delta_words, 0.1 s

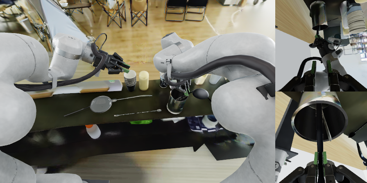R 270 660 499, 40 84 -36, 68 -1 73, 13. L -68 512 550, 88 47 -7, 11 -7 99, 26. Camera 868, -2 79 61, 100 2 0

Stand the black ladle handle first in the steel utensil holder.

R down 5 away 1 tipaway 0 close 13 L right 0 close 1
